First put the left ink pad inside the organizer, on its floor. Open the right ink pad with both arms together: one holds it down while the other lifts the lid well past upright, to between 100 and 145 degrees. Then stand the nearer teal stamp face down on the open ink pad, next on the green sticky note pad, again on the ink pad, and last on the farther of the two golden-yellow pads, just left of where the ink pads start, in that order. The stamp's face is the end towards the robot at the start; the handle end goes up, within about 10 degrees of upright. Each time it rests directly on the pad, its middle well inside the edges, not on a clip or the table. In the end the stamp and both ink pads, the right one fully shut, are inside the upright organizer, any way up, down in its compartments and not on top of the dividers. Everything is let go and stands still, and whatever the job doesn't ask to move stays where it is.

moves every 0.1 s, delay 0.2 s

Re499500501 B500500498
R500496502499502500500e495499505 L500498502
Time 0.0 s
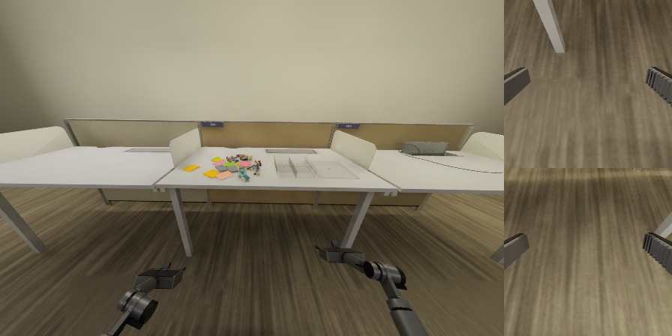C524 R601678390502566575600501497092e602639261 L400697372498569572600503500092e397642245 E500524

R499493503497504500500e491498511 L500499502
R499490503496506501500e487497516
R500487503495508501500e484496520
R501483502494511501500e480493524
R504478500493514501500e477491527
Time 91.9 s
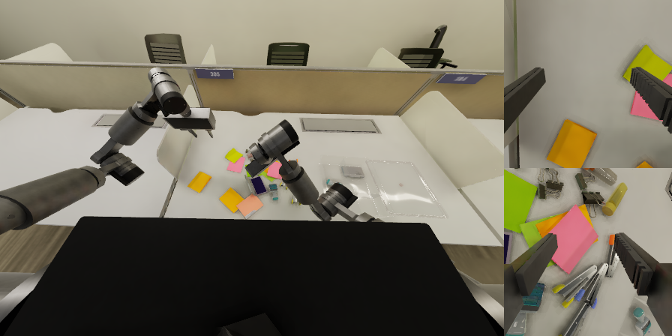C558 R519627338524581554576450541046e552606277 L443619366501594533600500497068e394583308 E500558

R467508480504501507500e495498498
R471509480503501506500e495498498
R475509481502500506500e496499498
R479509482502501506500e496499498
R482509483501501505500e496499498
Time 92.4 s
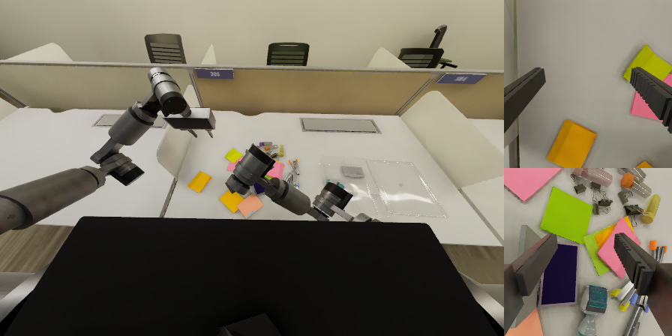C558 R501632328514578561583458536046e550606276 L443619366501594533600500497068e394583308 E500558

R484508485501501504500e496498499
R487506488501501503500e497498499
R491505490500500502500e498499499
R494504493500500502500e500500500
R496502497e500500500
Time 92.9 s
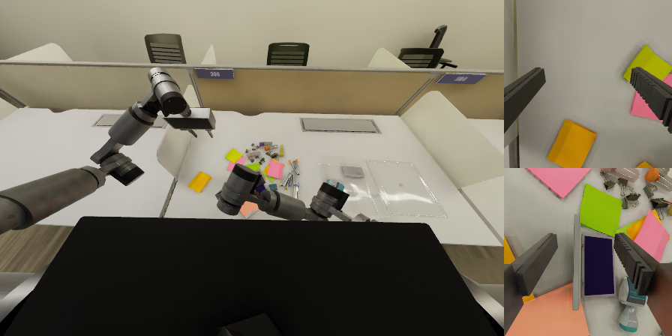C558 R492636320508578562587464533046e548605275 L443619366501594533600500497068e394583308 E500558

Re500500500
hold
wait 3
R504509501e505508495
R512527502e515522485
R514531501e517524483
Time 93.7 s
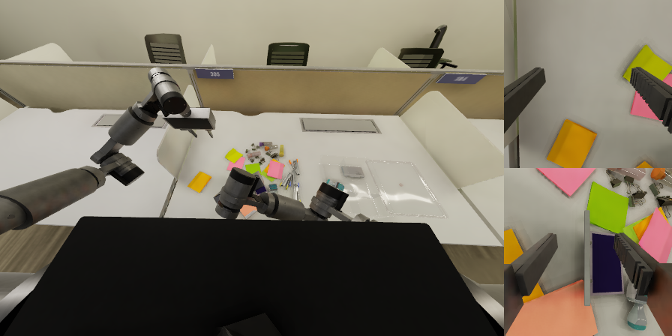C558 R491638319507578562588465534046e548606274 L443619366501594533600500497068e394583308 E500558

R508517500e508511491
R502504500
hold
hold
hold
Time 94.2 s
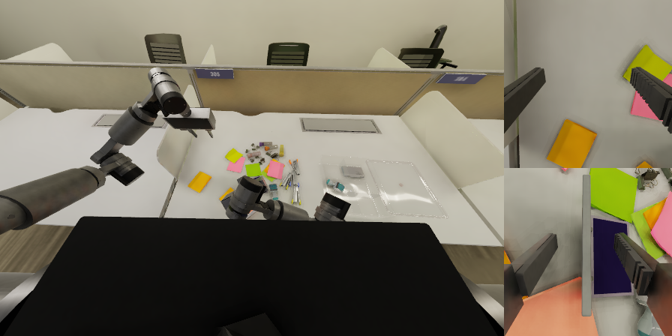C558 R495647319507578562587465534046e553613270 L443619366501594533600500497068e394583308 E500558

R500500500500500499493
R500500500500500499493
R500499500500500500486
R500499500500500500486
R500500500500500500486
R500500500500500500486
R500500500500500500486
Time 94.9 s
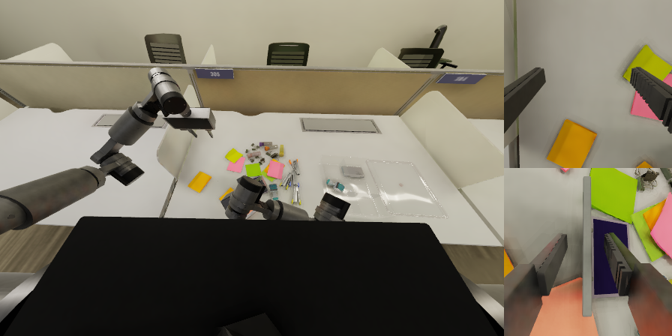C558 R495647319508578562587465534027e553613270 L443619366501594533600500497068e394583308 E500558

R500500500500500500488
R500500500500500500490
R500500500500500500493
R500500500500500500495
hold
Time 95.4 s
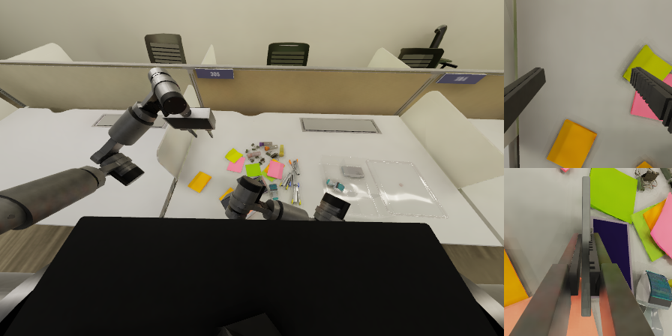C558 R495647319508578562587465534006e553613270 L443619366501594533600500497068e394583308 E500558

hold
R503498501498500507514
R506497502495500514496
R507498503494501516493
R507500502493501516495
R507500502493500516495
R507500502493500515500
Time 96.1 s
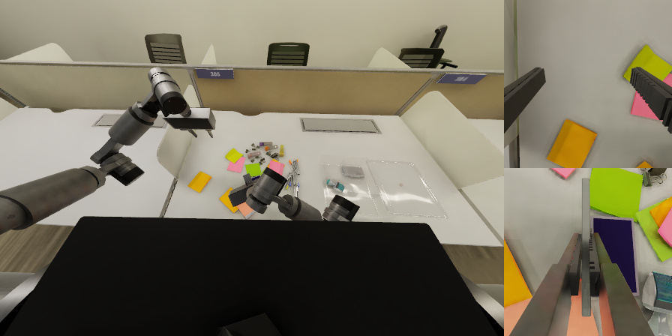C558 R496646320492582557592485535006e562618269 L443619366501594533600500497068e394583308 E500558

R507501501494500515500e526515486
R506500502494500516514e526514483
R508502502493501516496
R508502502493501516493
R508503502494500515495
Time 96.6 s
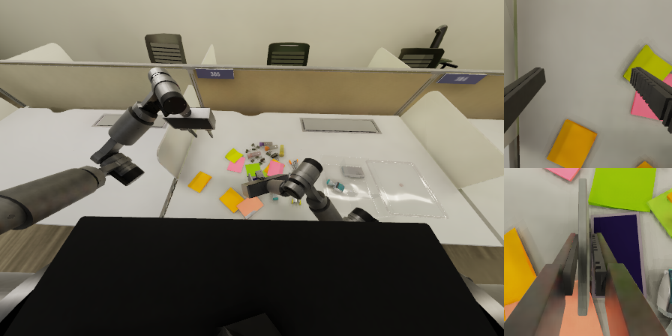C558 R499646321466582547592518535009e576625263 L443619366501594533600500497068e394583308 E500558

R507503502494500515495
R507504503493500516500
R508504502493500516500
R508504502493500516514
R507505502493500516500
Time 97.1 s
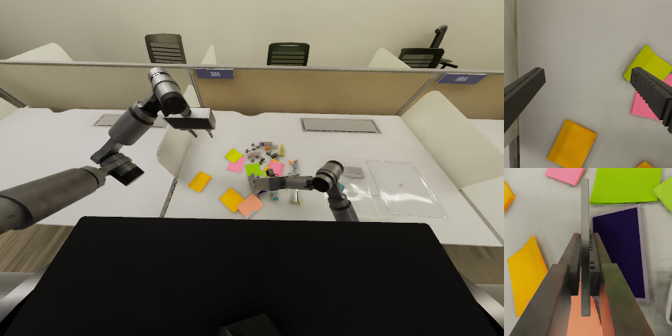C558 R503647322442572538581549532006e590630254 L443619366501594533600500497068e394583308 E500558

R505503501499501502505
R502500501504501489500
R504500502506500485507
R508503504506500485508
R510506505506500485510
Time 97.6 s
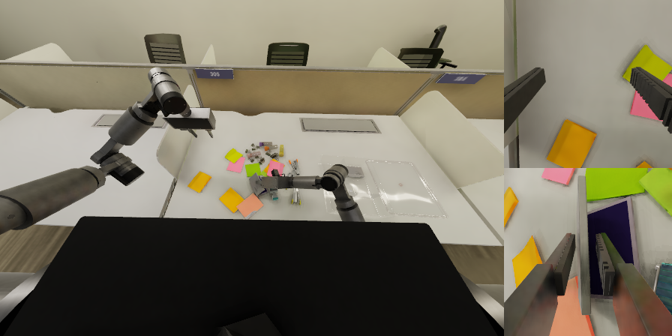C558 R506649322439571536579553529019e595631250 L443619366501594533600500497068e394583308 E500558

R510506504506500486507
R509506504506500486506
R507507504506500485500
R505506503506500485500
R504506502506500486500
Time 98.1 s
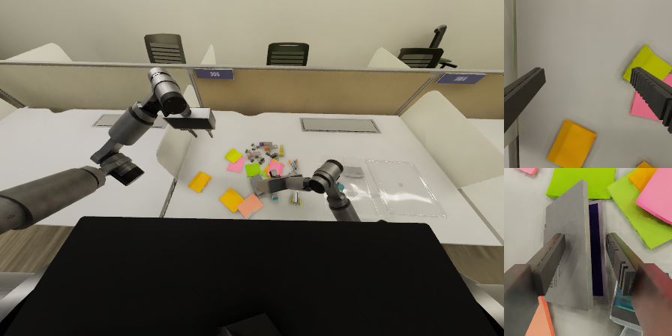C558 R511652324461581544591525534033e590628258 L443619366501594533600500497068e394583308 E500558

R502506500506500486500
R501506499506500485500
R500492500504500492511
R500480500501500498511
R494485497495500499520
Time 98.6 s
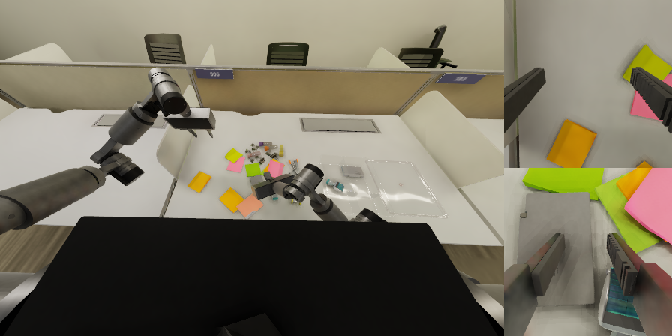C558 R512654325482583553594497535037e582626264 L443619366501594533600500497068e394583308 E500558

R490493495491500498516
R490495496492500498507
R494497498496500500500
R496498498497499500516
R495498498496500499516
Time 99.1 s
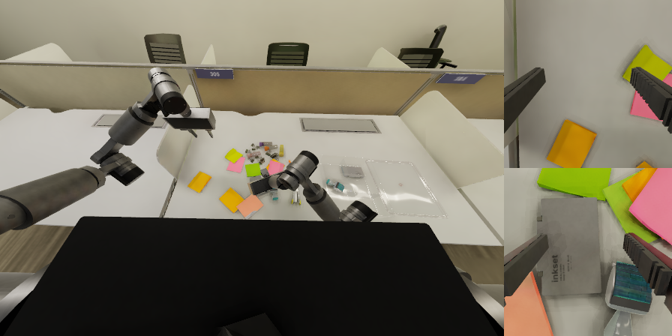C558 R510649323486588545594497535061e574621269 L443619366501594533600500497068e394583308 E500558

R495497498496500499507
R496497498496500499500
R496498498497500499500
R495498498497500499500
R495498498496500500500
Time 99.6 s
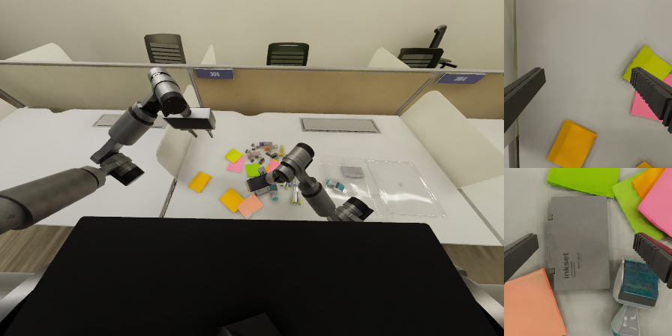C558 R508649322487591539594499535077e570619272 L443619366501594533600500497068e394583308 E500558

R497498499
hold
hold
hold
R498509503501499499500e508500505
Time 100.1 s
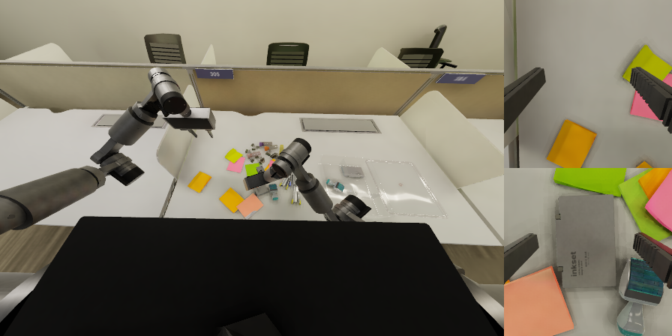C558 R506648322487593535594500535077e568617273 L443619366501594533600500497068e394583308 E500558

R497528508501497500500e523498514
R500533508e527498515
R503517505e513498507
R502503502
hold
hold
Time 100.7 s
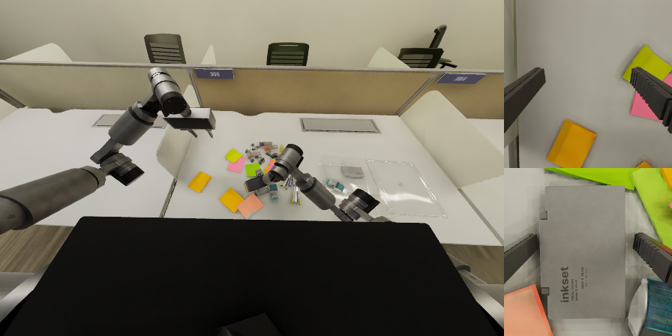C558 R506658324486593535593500538077e575617277 L443619366501594533600500497068e394583308 E500558

hold
R500500500499500500493
R500500500499500500493
R500500500500500500486
R500500500500500500486
R500500500500500500486
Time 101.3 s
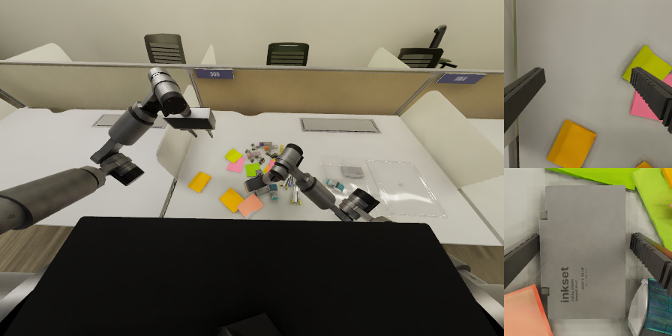C558 R506658324486593535593500538069e575617277 L443619366501594533600500497068e394583308 E500558

R500500500500500500486
R500500500500500500486
R500499500500500500493
R500499500500500500493
R500477499500500500493
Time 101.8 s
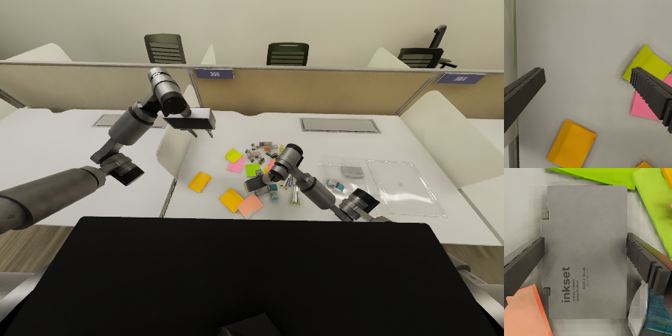C558 R506658324486593535593500538059e575616278 L443619366501594533600500497068e394583308 E500558

R500455500
R498470501
R499493500
hold
hold
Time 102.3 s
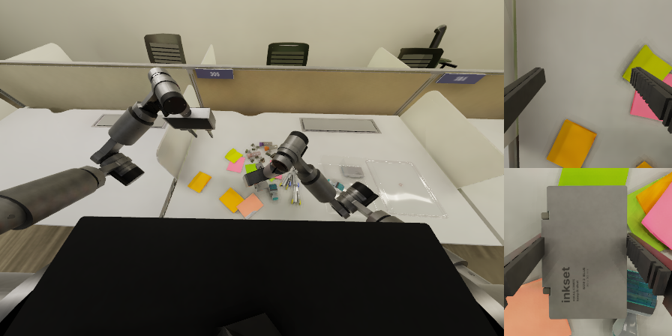C558 R505646325486593535593500538059e572612282 L443619366501594533600500497068e394583308 E500558

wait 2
R504498505500503500490e500499501
R516495519501512500490e501498502
R533492535501523501490e503497504
R551489546501532501490e506496506
R568488550501540501490e507495507
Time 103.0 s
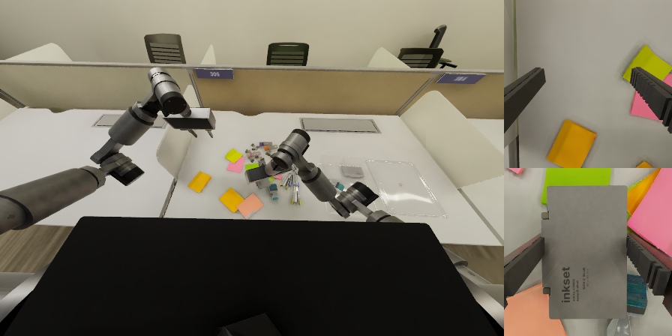C558 R510645330490592537597500525059e572612282 L443619366501594533600500497068e394583308 E500558

R582487547501547502490e509495507
R591488537501551502490e510494508
R596490525500552502490e511493509
R596493512499552501490e512493509
R589495499499550501490e511493508
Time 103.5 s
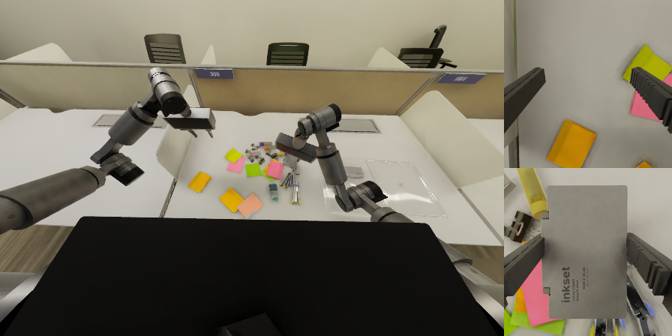C558 R553639352519592534582504444059e576609286 L443619366501594533600500497068e394583308 E500558

R578496488498546500490e511493507
R567498482497541499490e510493507
R551499481498533500490e508494505
R535499484498524500490e506496504
R519499490498514499490e503497503
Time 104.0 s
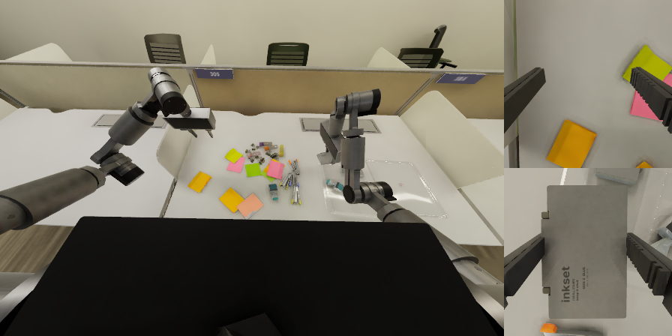C558 R596637347537593505509502400059e582605290 L443619366501594533600500497068e394583308 E500558

R507500496499505499490e501499501
hold
hold
hold
hold
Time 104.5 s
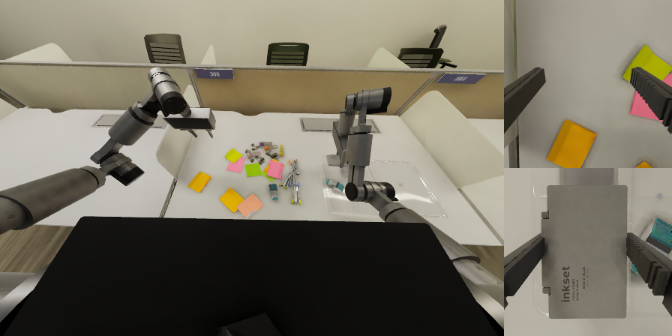C558 R603637343538593497491500400059e584605290 L443619366501594533600500497068e394583308 E500558

R501520502e503508493
R501561502e509524479
R499570497e510526475
R499536496e505514486
R500507499
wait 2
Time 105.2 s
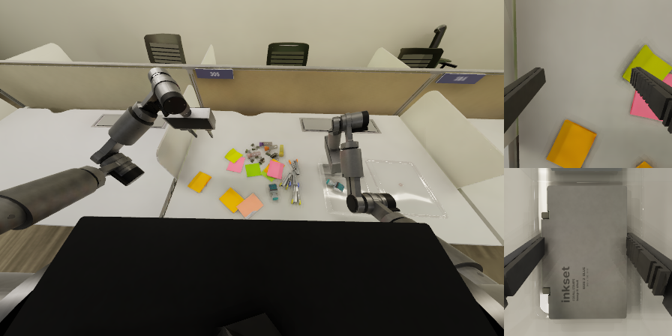C558 R603657343538592497491500400059e586612284 L443619366501594533600500497068e394583308 E500558

hold
R500500500500500501514
R500500500500500501508
hold
hold
hold
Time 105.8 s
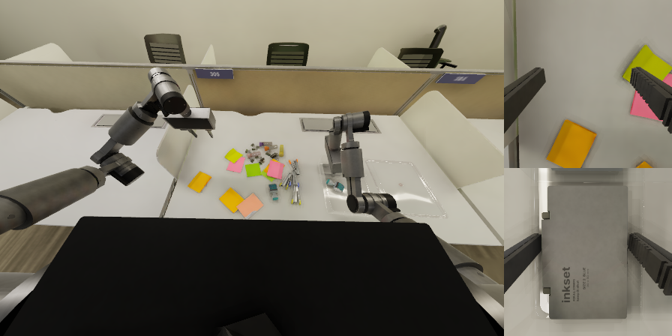C558 R603657344537593497491500400068e586612284 L443619366501594533600500497068e394583308 E500558

hold
R500478500
R499455500
R499447501
R500447501
R500471501
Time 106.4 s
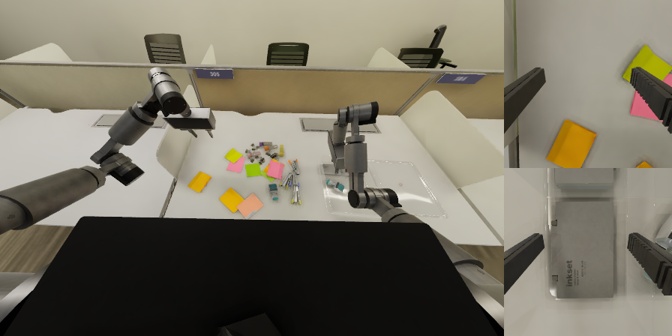C558 R603646343537593496491499400068e587608287 L443619366501594533600500497068e394583308 E500558

R500493501
hold
hold
hold
hold
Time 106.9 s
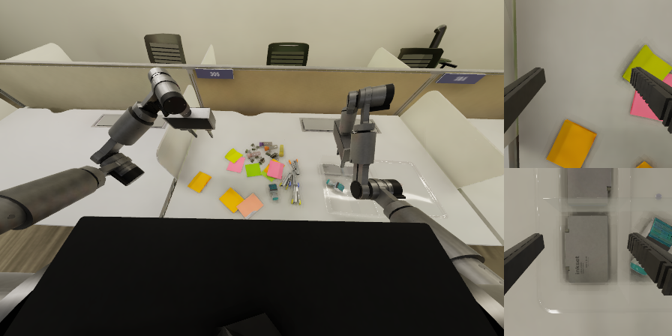C558 R603636344537593497491500400067e588603292 L443619366501594533600500497068e394583308 E500558

hold
hold
hold
hold
hold
